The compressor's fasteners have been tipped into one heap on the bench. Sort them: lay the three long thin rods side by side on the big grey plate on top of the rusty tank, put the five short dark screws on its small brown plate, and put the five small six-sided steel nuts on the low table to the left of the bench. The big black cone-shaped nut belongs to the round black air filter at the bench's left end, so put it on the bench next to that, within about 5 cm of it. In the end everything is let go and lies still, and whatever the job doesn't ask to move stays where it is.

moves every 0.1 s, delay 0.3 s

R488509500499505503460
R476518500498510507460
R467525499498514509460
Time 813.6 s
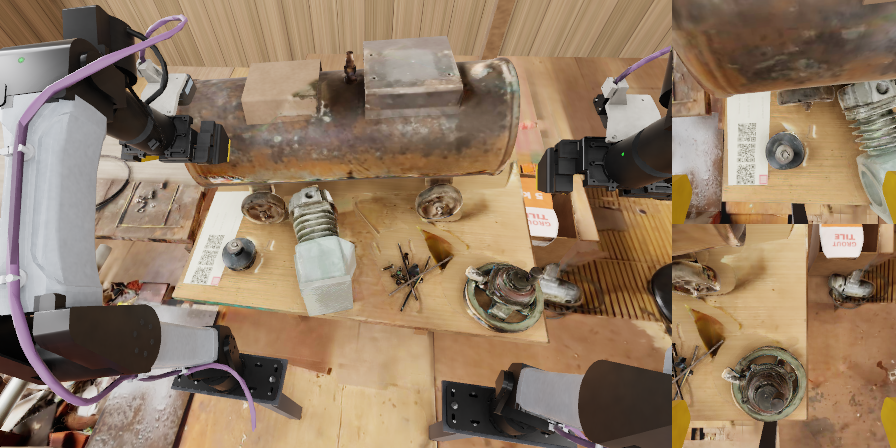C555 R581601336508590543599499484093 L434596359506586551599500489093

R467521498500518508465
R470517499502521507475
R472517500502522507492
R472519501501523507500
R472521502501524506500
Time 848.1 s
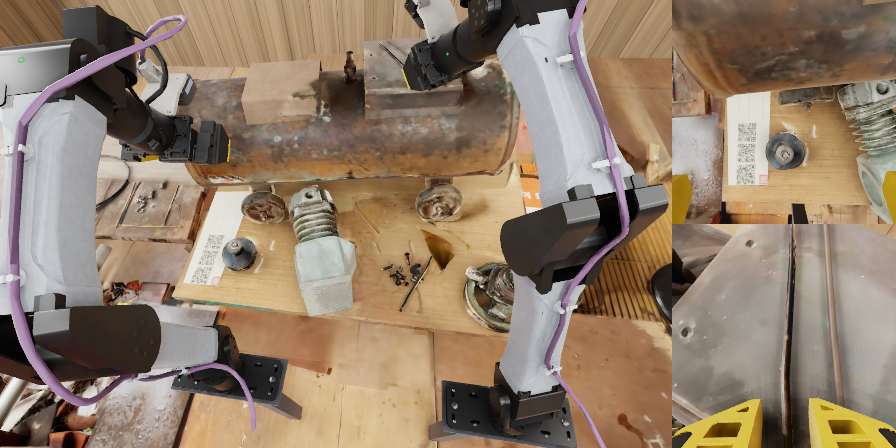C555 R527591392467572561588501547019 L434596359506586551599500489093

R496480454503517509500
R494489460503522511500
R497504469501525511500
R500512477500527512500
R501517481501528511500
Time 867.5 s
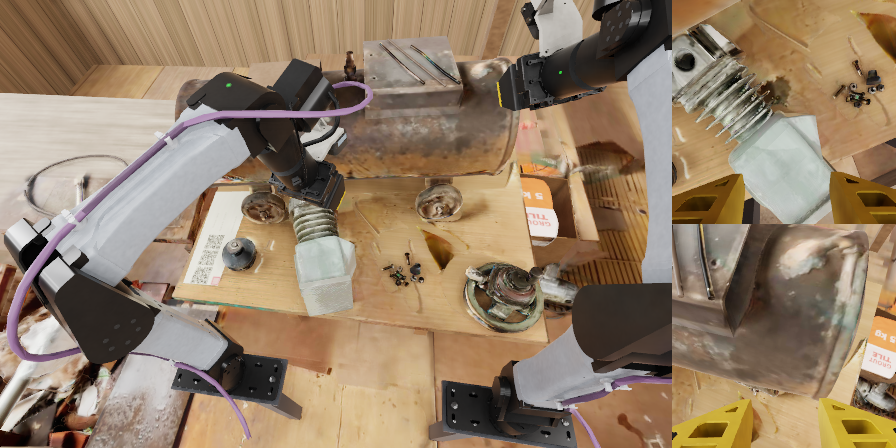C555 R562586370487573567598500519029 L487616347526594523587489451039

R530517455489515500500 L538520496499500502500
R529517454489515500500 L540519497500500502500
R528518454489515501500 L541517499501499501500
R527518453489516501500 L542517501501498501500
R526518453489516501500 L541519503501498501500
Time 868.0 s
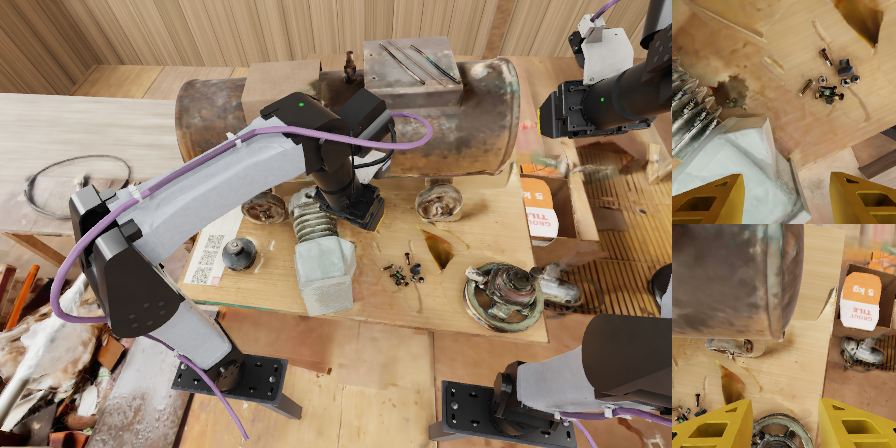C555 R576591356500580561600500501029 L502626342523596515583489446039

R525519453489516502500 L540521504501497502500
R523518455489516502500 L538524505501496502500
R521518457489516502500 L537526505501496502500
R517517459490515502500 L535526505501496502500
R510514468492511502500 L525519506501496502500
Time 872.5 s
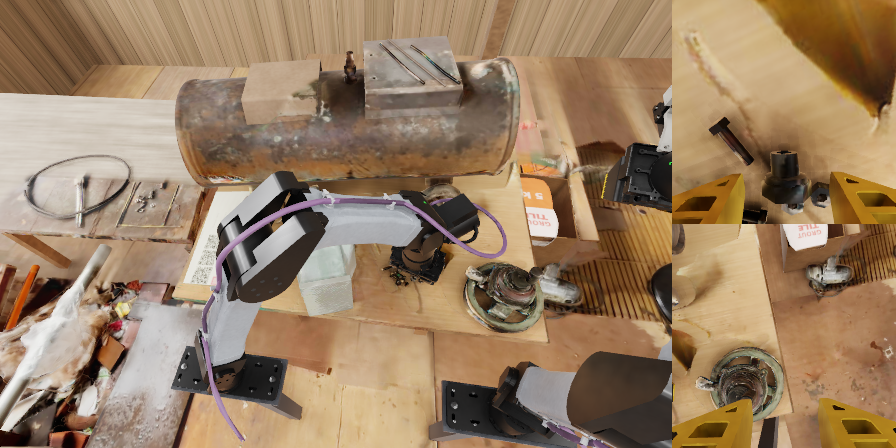C555 R593601330517590541594499465029 L530669338512597520586500448039

L499502501
L499502501
hold
hold
hold
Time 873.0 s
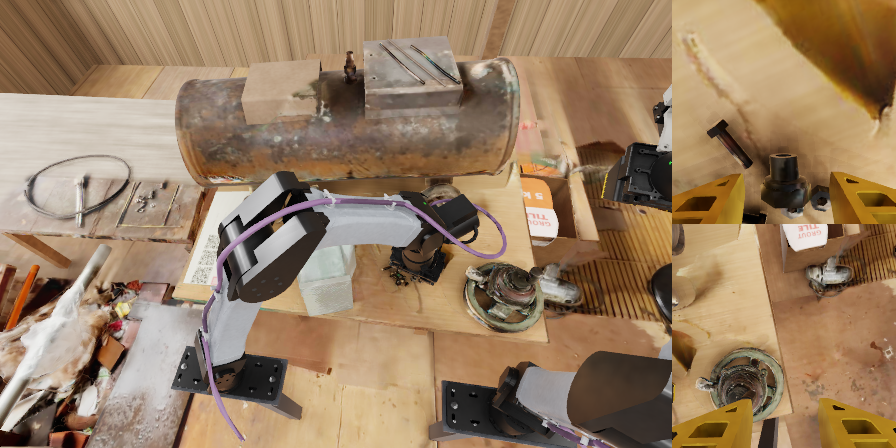C555 R594601330517590541594499465029 L530670338512597521586500448039

hold
L499501500499500501495
L499500500499500501495
L500500500499500501494
L500498500500500500494
L501498500500500500494
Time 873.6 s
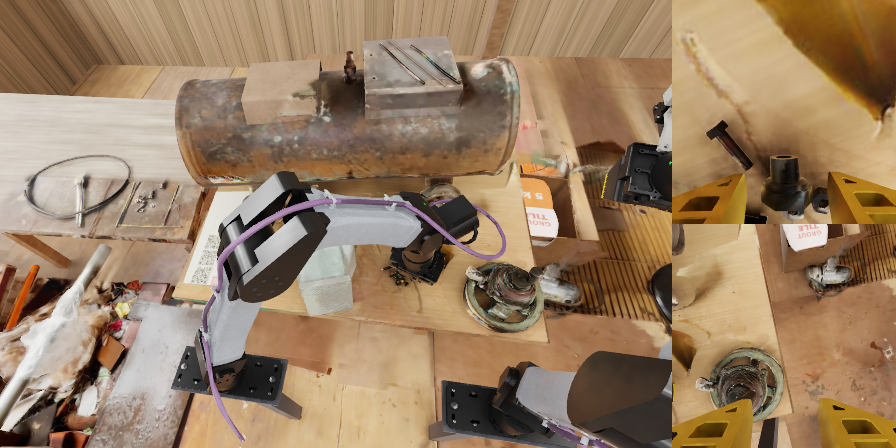C555 R594601330517590541594499465029 L530670338512597521586500448035

L501498500500500500494
L501498500500500500494
L502497501500500499494
L502498501500500499494
L502498500500500499495
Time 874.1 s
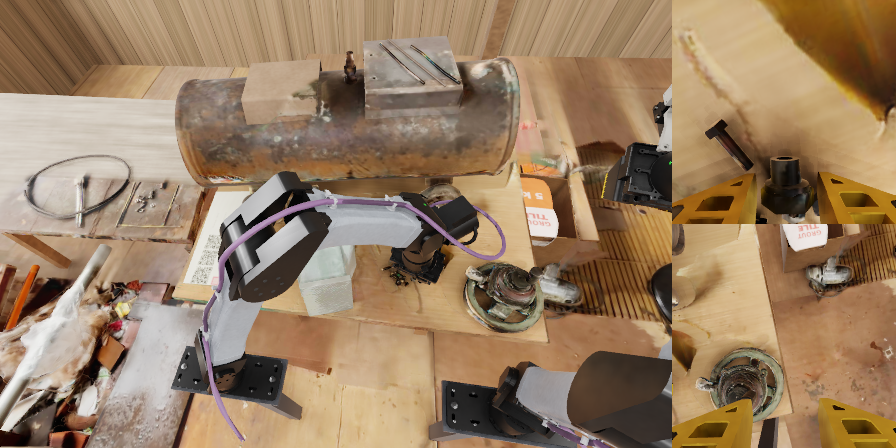C555 R594601330517590541594499465029 L530671338512597521586500448026

L502498500500500499495
L503493501501500498507
L504488502501500497500
L505478502502500495500
L506469501503500493500
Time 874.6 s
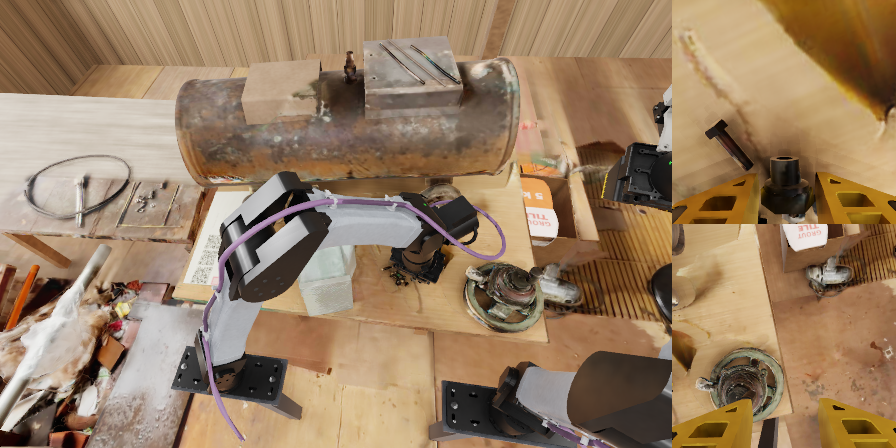C555 R594601330517590541594499465029 L530671338512597521586501448024

L501452494504500492500
L496434488504500491500
L491430484504500491500
L487437481503500493500
L488461486501499497500
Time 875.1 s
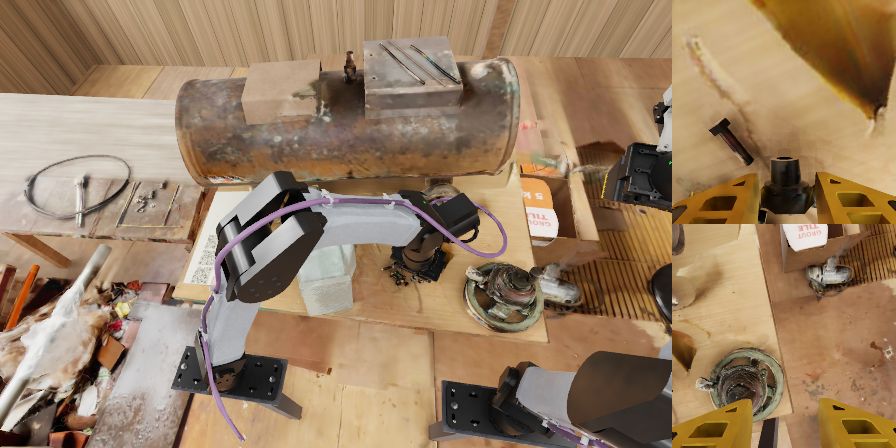C555 R594601330517590541594499465029 L531666338514597522586499448024

L489481491
L492490495
L495490497
L497490498
L498489498
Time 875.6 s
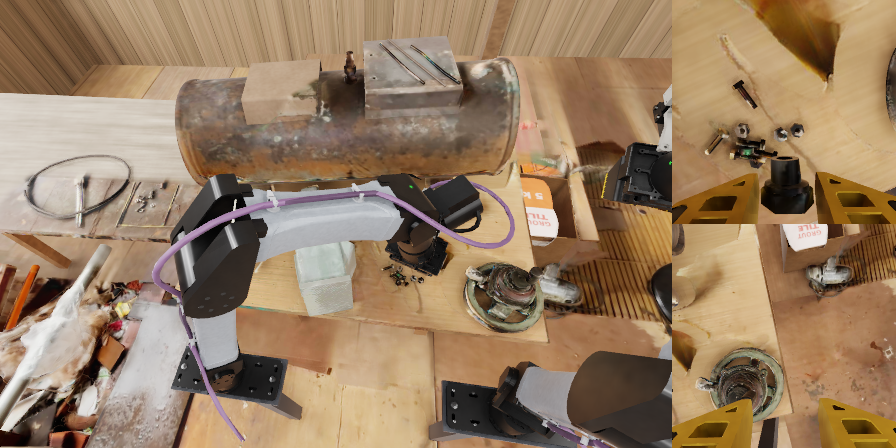C555 R594601330517590541594499465029 L528651334520595524585495447024

L498489499
L499490499502500498500
L500491500
L499496500
hold
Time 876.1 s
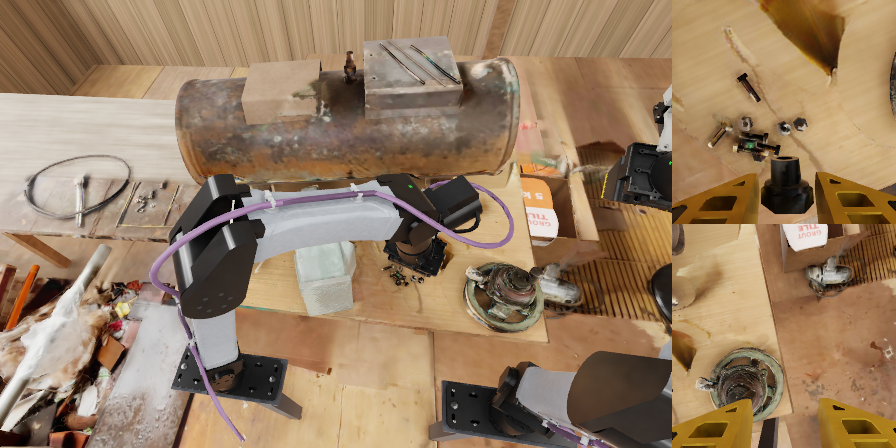C555 R594601330517590541594499465029 L528650333520595523585495448024

L499503500
L499503500
L499503500
L499503500
L499503500
L499503500
L499503499
L499503499
L490491502500499500500
L481479505500498500500
L468463508501496500500
L457451511501494499500
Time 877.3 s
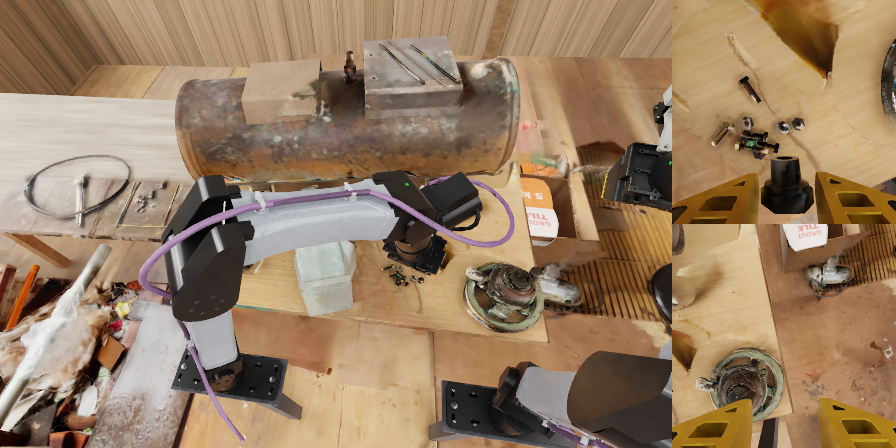C555 R594601330517590541594499465029 L528648333521595525585495448024

L447450512502493500500
L442454510501493501500
L445466506501494502500
L448477504500495503500
L451485502499496504500
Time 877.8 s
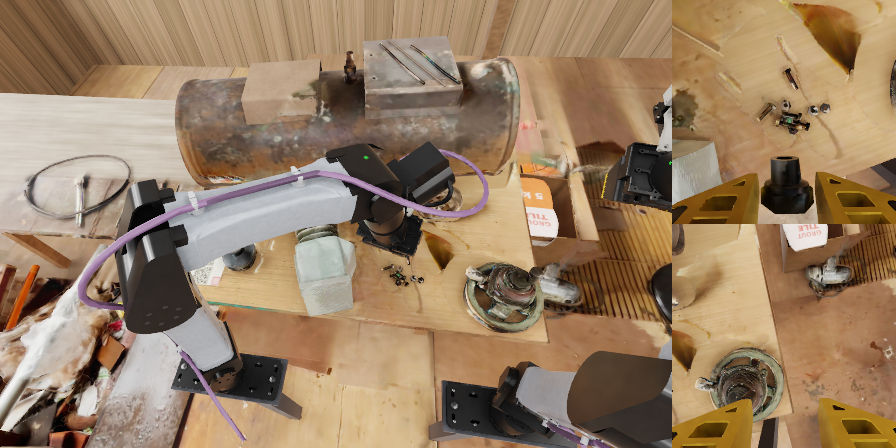C555 R594601330517590541594499465029 L515633336522593528589493455024

L452490501499495505500
L452492499499494504500
L452494498499494503500
L451497497500493503500
L452500497500493503500
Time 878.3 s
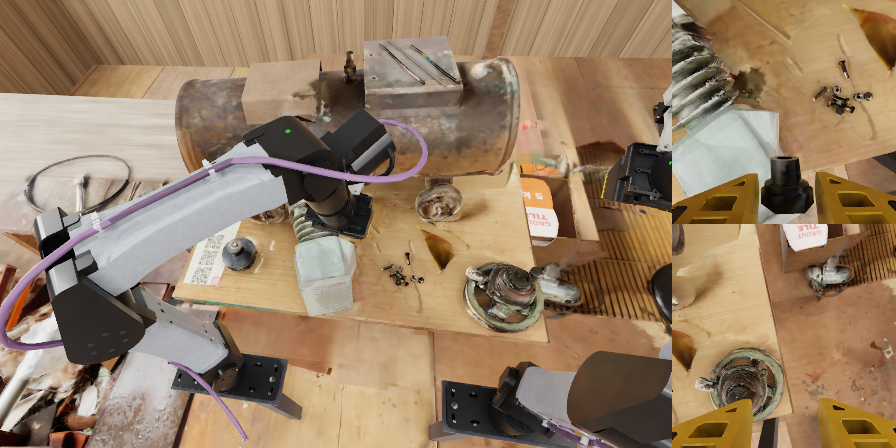C555 R594601330517590541594499465029 L495623338518593531593494464024

L453504495500493503500
L455508496500492502500
L456512495500491502500
L458515495500491502500
L461520496501491502500
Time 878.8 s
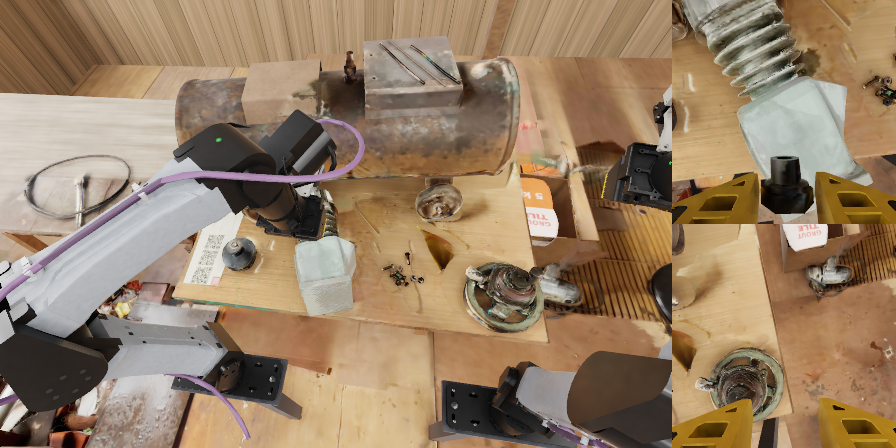C555 R594601330517590541594499465029 L478622337513593533597496475024

L464524497501491502500
L467525499502491501500
L472527505504491500500
L476529509505491499500
L479530511506491499500
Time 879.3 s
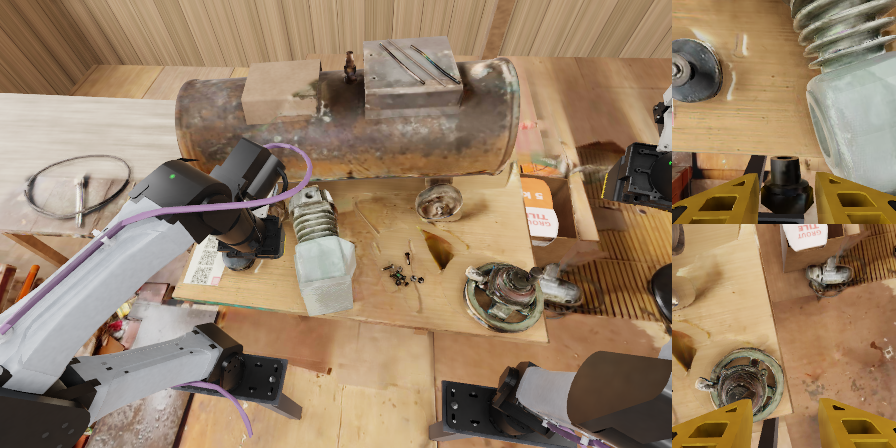C555 R594601330517590541594499465029 L458631333503594533600499493024

L481531513506491499500
L483532514507492499500
L483532515507492500500
L485533516507493500500
L488530518508494500500
